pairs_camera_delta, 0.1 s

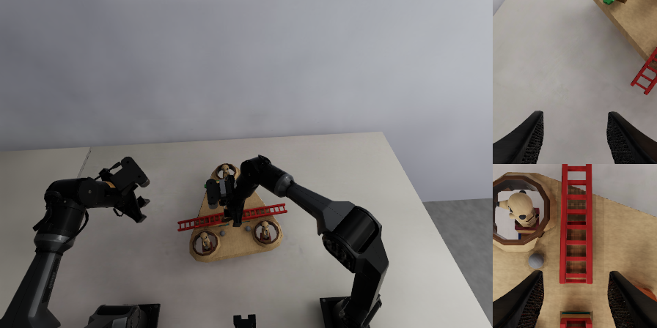R -67 145 787, -40 61 68, -16 -78 60, 50. L -293 84 695, 16 13 98, 67 71 -20, 49. Camera 887, -3 -62 -79

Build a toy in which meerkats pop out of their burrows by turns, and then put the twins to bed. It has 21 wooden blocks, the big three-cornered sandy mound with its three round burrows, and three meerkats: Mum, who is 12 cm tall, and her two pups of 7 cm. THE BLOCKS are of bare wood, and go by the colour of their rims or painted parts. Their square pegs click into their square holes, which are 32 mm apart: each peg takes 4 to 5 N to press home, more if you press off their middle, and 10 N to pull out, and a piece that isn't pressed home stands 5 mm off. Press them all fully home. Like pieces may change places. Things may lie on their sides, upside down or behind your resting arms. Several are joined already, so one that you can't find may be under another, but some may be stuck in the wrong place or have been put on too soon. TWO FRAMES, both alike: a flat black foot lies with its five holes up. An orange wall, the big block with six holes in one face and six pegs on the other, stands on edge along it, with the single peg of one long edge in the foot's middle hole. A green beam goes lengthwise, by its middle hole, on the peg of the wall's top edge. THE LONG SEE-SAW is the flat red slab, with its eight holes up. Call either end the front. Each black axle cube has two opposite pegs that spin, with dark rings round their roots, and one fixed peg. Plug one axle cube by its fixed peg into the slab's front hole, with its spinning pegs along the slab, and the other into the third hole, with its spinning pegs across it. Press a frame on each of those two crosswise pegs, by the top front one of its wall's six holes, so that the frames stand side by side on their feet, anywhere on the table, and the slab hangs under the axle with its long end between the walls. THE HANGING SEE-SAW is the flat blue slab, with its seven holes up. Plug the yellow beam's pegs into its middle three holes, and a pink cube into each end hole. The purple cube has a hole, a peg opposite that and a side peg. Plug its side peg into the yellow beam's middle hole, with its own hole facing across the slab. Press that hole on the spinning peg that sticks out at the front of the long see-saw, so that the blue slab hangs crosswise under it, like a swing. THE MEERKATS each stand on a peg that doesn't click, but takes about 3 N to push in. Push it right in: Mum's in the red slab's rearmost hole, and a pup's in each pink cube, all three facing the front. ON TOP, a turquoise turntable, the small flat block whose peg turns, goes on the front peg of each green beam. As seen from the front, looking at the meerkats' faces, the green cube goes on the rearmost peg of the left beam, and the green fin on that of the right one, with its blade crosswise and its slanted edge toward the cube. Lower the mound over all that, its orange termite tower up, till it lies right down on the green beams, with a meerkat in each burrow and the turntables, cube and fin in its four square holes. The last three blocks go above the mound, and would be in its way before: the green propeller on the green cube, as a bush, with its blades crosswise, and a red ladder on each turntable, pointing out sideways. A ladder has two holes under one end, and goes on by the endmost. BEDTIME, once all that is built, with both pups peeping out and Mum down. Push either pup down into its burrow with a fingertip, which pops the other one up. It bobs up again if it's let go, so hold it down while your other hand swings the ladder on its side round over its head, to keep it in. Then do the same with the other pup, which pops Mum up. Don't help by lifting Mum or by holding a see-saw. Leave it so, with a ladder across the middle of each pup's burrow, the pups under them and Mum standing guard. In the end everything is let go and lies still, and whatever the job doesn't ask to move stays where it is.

R: position x=-4 y=+9 z=+10 rotation rx=-0.3 ry=+1.1 rz=-0.9 grip=-1 | L: position x=+0 y=+0 z=+0 grip=-1
